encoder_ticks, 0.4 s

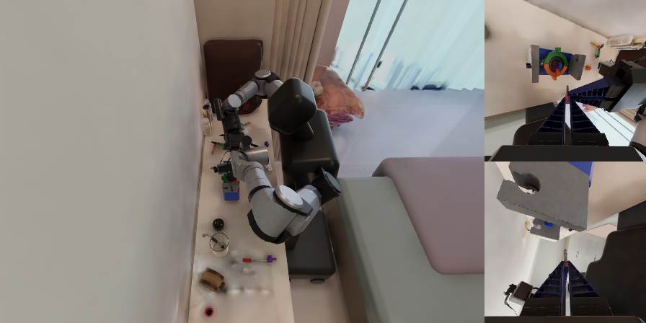R joints -49 -75 36 -122 -136 56 12, 242 -19 207, -19 84 -50, -91 -34 -22, 12. L joints 38 144 74 -137 126 38 -2, 237 -3 217, 12 -49 -86, 20 -84 51, 10. Camera 231 654 1118, 1 -61 -79, -100 -1 0
1494,1196,2461,657,504,2686,2182,12,2476,3682,2894,490,3476,2485,2028,10

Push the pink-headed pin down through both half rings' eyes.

1496,1190,2456,656,501,2685,2177,23,2476,3683,2893,489,3476,2485,2028,0
